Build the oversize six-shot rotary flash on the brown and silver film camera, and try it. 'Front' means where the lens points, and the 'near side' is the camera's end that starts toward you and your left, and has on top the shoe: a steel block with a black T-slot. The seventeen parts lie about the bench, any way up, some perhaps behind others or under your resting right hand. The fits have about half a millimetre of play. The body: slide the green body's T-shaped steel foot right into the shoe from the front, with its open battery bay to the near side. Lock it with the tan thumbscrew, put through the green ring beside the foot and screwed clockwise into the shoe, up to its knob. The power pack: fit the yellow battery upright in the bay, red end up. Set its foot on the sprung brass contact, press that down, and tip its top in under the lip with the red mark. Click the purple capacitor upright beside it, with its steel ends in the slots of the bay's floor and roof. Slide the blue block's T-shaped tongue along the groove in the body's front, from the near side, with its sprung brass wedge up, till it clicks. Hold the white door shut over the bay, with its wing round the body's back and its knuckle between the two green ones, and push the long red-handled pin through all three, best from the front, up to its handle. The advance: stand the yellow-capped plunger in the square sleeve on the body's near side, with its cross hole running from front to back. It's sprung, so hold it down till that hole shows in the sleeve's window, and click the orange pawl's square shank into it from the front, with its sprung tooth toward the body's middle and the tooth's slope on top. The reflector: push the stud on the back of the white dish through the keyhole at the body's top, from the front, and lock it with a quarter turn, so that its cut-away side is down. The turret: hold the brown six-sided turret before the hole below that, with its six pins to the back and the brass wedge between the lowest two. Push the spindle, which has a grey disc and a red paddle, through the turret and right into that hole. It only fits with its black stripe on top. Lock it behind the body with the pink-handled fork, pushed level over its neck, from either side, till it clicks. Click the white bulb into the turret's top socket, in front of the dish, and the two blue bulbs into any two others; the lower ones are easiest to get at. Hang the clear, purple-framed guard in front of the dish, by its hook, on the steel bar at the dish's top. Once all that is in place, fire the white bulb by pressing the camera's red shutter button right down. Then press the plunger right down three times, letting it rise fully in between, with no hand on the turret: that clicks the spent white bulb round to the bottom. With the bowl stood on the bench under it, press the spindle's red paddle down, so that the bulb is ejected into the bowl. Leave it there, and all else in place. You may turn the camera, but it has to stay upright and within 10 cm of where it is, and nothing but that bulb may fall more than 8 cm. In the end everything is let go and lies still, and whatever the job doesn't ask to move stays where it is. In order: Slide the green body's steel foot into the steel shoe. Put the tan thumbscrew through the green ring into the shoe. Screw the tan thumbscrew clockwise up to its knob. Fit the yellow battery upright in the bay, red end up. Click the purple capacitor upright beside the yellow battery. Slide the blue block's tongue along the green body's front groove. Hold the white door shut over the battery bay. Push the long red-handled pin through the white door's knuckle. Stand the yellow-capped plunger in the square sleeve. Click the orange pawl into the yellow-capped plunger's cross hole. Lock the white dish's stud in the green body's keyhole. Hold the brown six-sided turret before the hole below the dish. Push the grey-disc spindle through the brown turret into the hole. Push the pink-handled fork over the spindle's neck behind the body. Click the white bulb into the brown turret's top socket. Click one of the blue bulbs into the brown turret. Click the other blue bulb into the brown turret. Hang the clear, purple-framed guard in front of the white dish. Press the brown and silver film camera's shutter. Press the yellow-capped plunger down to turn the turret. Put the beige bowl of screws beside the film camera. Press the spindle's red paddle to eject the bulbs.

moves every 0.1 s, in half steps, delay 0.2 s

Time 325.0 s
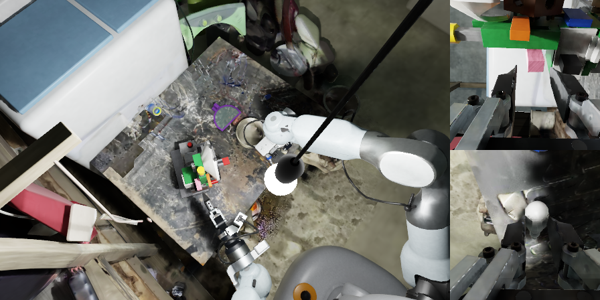C571 R551765348520596519433500574019e599639295 L478727292447500585502600501031e497658172

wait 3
R474466487491504513490
R448432473484508526490
R430412478483510536490
R430416475483510536490
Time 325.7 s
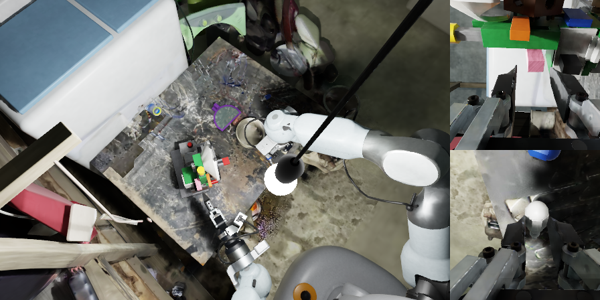C571 R548759345513598512435500576019e603637296 L478727292447500585502600501031e497658172

R434422474483512536490
R433422472483512536490
R434426474483512536490
R436428475483512533490
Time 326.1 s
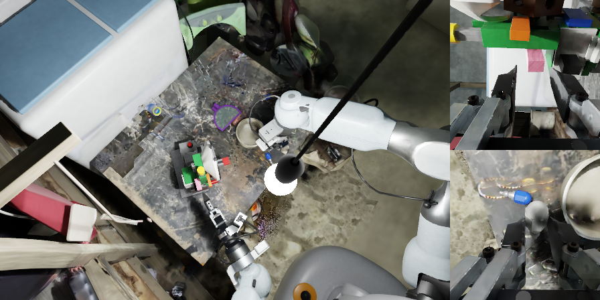C571 R535744338489599498442495581019e615635297 L478727292447500585502600501031e497658172

R436432475483510533490
R434434474483510536490
R437440474481512535490
R438444469480512533490
